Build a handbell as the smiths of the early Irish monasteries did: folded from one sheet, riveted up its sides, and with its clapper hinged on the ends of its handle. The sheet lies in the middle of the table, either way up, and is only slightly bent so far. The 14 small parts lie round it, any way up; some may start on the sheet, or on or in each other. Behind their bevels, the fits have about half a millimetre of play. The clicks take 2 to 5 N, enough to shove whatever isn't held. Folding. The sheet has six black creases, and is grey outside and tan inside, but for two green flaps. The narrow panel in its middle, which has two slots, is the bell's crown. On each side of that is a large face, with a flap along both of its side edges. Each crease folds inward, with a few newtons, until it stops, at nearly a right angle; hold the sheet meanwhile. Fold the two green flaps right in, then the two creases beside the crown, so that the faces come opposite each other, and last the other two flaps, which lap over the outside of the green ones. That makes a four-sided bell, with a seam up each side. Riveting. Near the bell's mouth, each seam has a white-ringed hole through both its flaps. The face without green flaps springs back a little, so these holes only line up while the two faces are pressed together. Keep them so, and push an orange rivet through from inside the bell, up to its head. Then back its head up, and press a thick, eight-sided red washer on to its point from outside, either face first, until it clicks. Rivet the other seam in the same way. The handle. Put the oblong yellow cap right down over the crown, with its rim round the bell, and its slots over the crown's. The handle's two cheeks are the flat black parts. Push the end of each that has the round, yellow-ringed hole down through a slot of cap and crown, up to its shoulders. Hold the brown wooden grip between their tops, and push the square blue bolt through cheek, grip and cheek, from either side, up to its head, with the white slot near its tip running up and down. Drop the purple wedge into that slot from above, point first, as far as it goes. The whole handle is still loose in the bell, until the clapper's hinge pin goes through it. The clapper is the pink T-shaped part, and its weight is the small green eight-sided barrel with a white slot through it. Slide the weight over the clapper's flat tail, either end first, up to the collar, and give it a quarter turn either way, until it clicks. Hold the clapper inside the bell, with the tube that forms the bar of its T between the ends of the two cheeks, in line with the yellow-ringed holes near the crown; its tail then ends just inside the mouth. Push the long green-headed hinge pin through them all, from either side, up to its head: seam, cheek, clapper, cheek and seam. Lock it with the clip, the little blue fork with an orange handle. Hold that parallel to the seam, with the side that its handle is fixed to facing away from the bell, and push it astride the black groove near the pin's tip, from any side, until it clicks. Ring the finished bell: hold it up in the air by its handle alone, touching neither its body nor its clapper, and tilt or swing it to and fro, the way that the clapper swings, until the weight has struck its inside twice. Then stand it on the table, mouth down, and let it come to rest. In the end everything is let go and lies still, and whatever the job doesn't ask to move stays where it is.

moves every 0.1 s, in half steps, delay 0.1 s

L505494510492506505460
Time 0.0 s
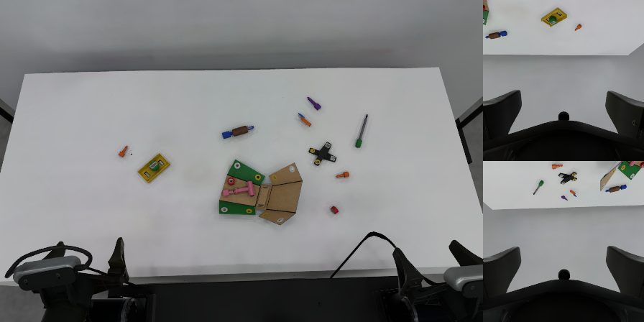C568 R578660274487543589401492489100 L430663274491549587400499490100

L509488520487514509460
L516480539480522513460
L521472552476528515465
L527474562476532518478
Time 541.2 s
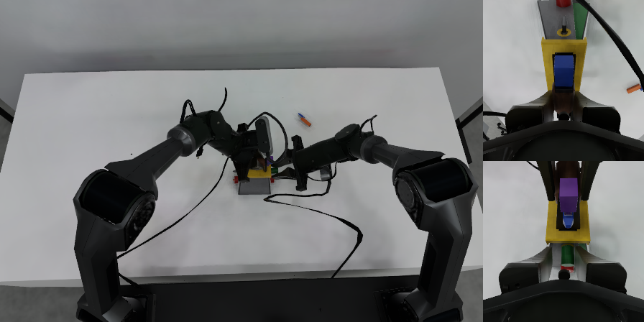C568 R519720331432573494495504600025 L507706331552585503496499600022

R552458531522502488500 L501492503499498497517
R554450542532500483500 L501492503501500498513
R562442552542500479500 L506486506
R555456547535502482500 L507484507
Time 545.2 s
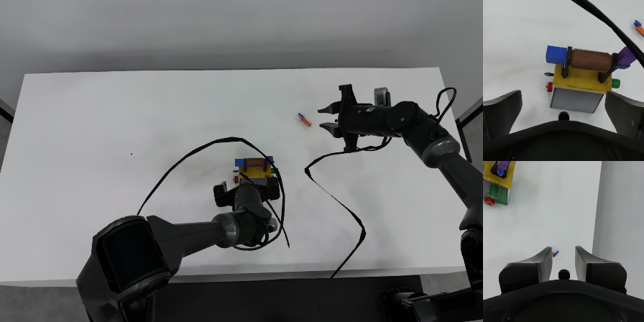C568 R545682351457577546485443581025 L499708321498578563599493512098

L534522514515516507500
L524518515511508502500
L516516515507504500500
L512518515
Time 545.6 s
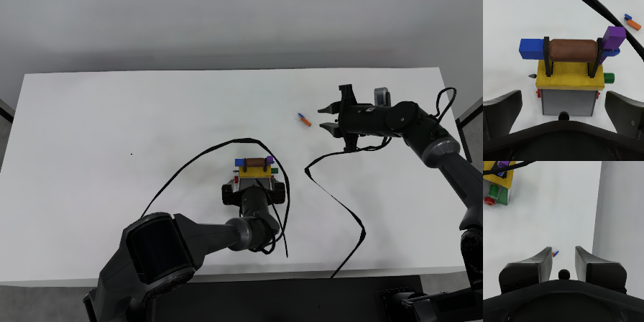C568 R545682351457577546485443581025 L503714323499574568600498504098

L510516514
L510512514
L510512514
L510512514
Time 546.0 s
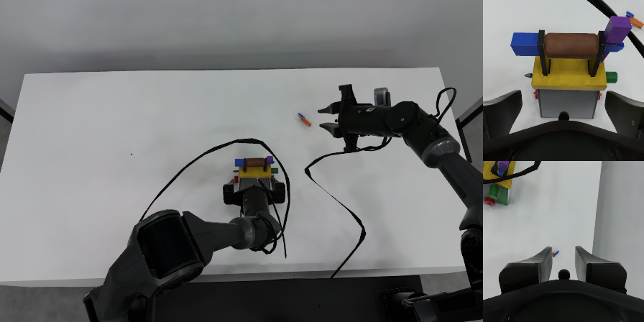C568 R545682351457578546485443581025 L503717324498573568600499504098

L510514511501504498500
L511508509
L513504506
L511500505
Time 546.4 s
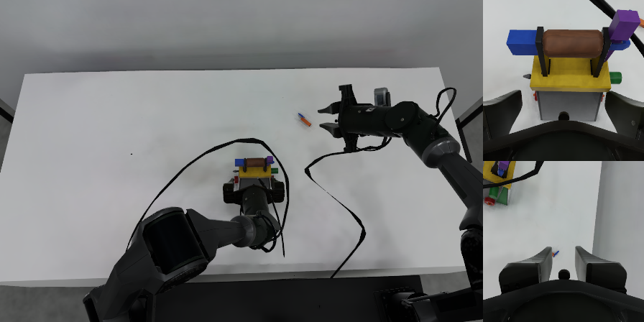C568 R545682351457578546485443581025 L503719325498573569600499504098

L512500503
L512500503
L512500503
L509500504
L506500502
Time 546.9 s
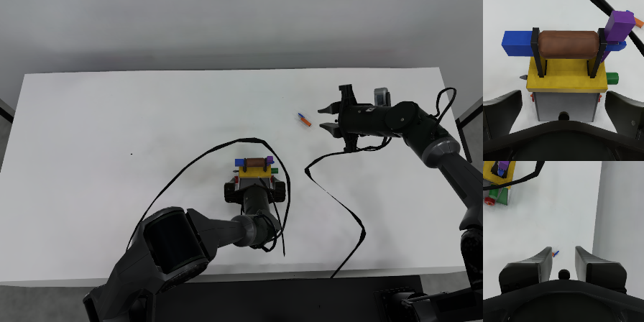C568 R545682351457578546485443581025 L504719326499573569600498503098

hold
hold
hold
R497516498498492492500 L499518509
R495532497495486485500 L497538519
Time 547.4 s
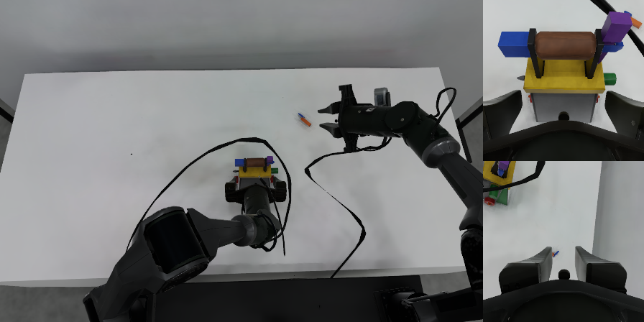C568 R545682351457578546485443581025 L505719326500573569600498502098

R494552498495478475500 L498542522
R492568497493472467500 L498536522
R492572495492468464500 L499522516
R494572494492466464500 L502514511
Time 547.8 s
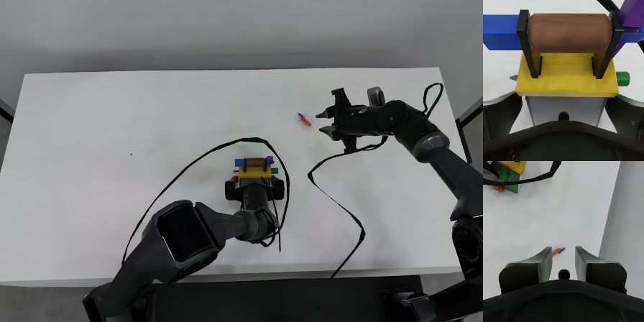C568 R545690352463583541470448580025 L504725329500573568600498502098

R496562495492472469500 L501508506
R499552494493476474500 L501504503
R498532496495484482500
R498516496497490491500
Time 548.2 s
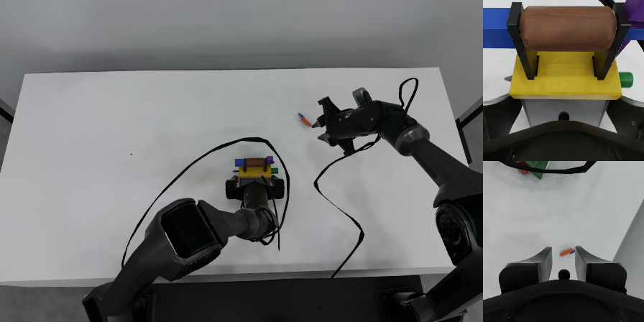C568 R545699351472590534451456576025 L504727330500573569600498502098

R495508497498494496500 L500500500501498498460
R495506497 L500500500501498498460
R495506497 L497500501500498500460
R495506497 L498500499500500500460
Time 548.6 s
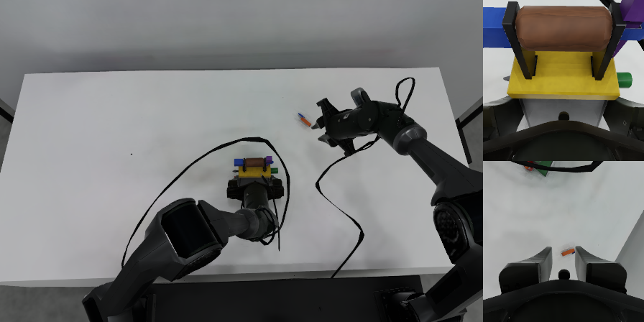C568 R546700351473590533449457575025 L504727330500573569600498502086

R495504497 L500500500502500501460
R497502498
hold
hold
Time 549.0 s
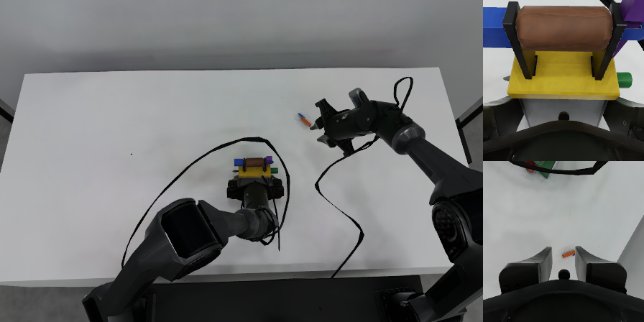C568 R545700351473591532448458574025 L504727330500573569600497502086

hold
L498476499
L499454497
L498440503
L500426512
L504436531
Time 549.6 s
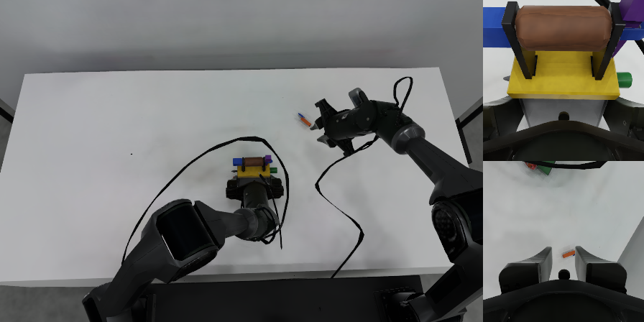C568 R545700351473591532448458574025 L504724330499574567600498503086

L504450543
L505460548
L505462544
L504466534
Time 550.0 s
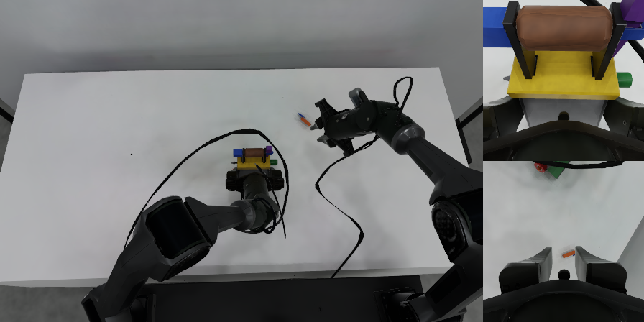C568 R545700351473591532448458574025 L503719335498574568600499503086

L508476522
L508486517
L508492517
L508492517
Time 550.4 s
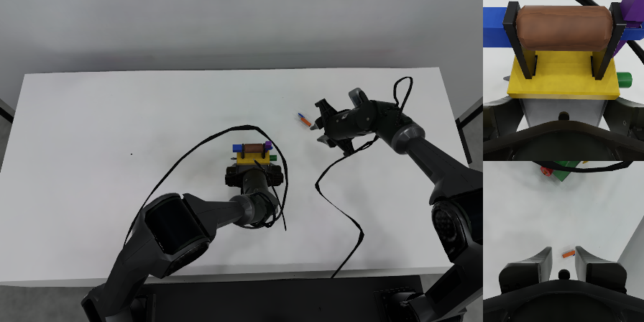C568 R545700351473591532448458574025 L503720336498574567600499503086

L509490520505502496490
L510486518505502496490
L510480518505502496490
L509476515505502496490
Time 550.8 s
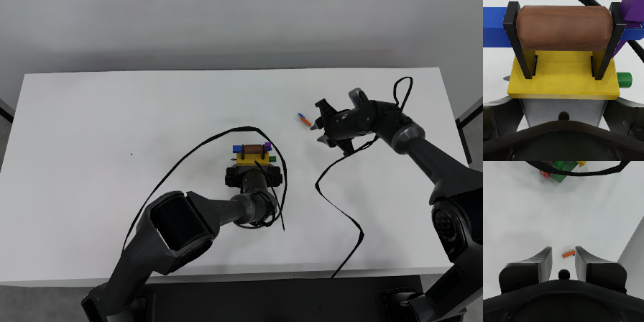C568 R545700351473591532448458574025 L503723337498575566600500503086

L509474515506502494490
L510472514507502497490
L509472513507502497490
L507474512507500497490
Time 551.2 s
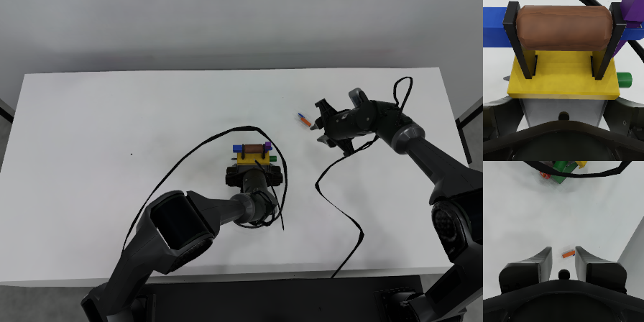C568 R545700351473591532448458574025 L504723338499574567600499503086

L503478509
L502484508
L500490504
L498496503
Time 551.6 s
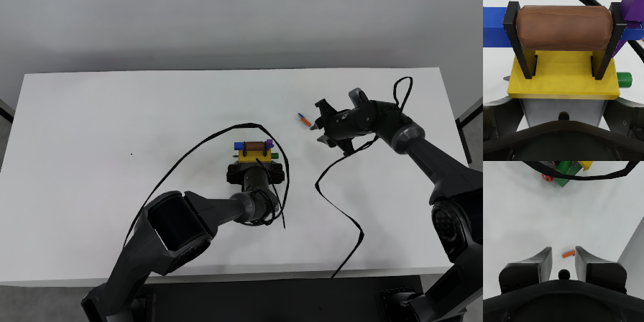C568 R545700351473591532448458574025 L505720339501573568600497502086

hold
hold
hold
hold
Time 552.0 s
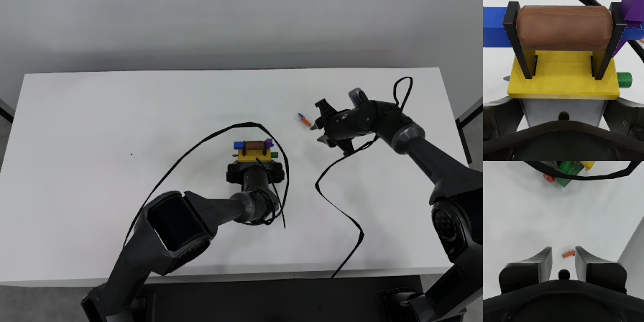C568 R545700351473591532448458574025 L504720339500573569600498502086

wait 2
L503520499
L503538499
L503544499
L500542496
L500528496
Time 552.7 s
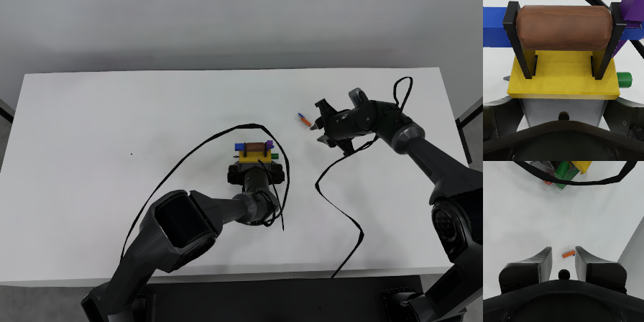C568 R545700351473591532448458574025 L505724339500572569600498502086

L501516498
L501508498500500500514
L499508497499500502513
L498508496499500502510
